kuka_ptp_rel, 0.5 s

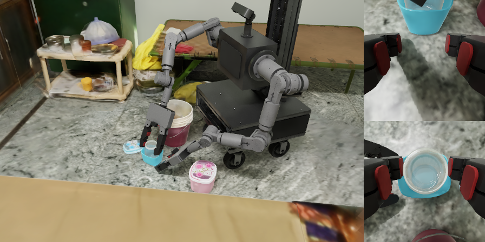R joints -18 92 135 55 -115 23 59, 564 -82 105, 41 23 -88, 50 -86 1, 106. L joints -97 -90 141 -75 -17 37 13, 496 -2 33, 35 -59 -72, -86 -51 0, 106. Camera 911 1474 1402, -28 -78 -56, -94 34 0

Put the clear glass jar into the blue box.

R: PTP_REL {A1 3.01, A2 -0.78, A3 1.48, A4 2.78, A5 2.42, A6 2.05, A7 -1.94}
R: GRIP(105.5)
L: PTP_REL {A1 0.57, A2 1.21, A3 0.02, A4 -3.90, A5 0.56, A6 2.53, A7 -1.14}
